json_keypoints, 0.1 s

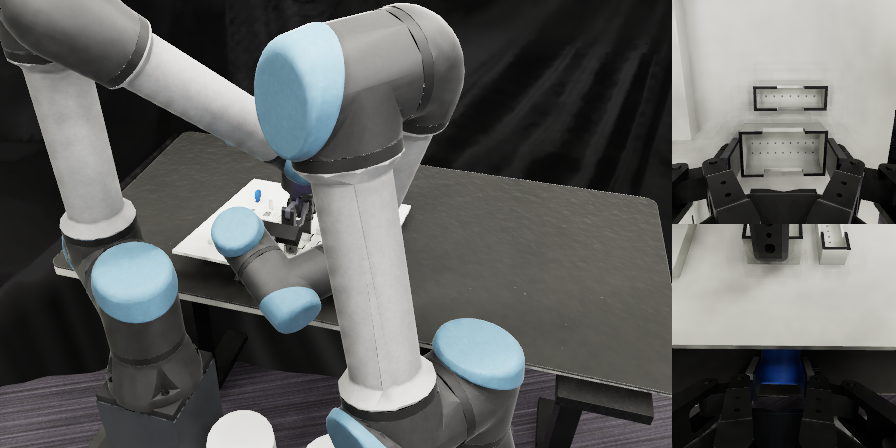R 221 115 27, 50 -1 -87, -1 -100 0, 31. L 334 121 74, -20 0 -98, -98 1 20, 64. Camera -619 -251 840, 78 24 -58, 30 -95 0
{"right": {"points": [160.7, 115.6, 131.0, 220.9, 140.1, 26.9, 220.3, 89.4, 27.0]}, "left": {"points": [358.5, 120.1, 191.1, 293.3, 120.8, 81.9, 375.5, 120.3, 65.1]}}

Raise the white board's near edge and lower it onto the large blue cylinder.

{"right": {"points": [161.4, 116.7, 132.3, 221.8, 151.8, 28.4, 220.9, 80.1, 28.4]}, "left": {"points": [358.5, 120.1, 191.1, 313.0, 120.7, 77.9, 355.8, 120.4, 69.1]}}
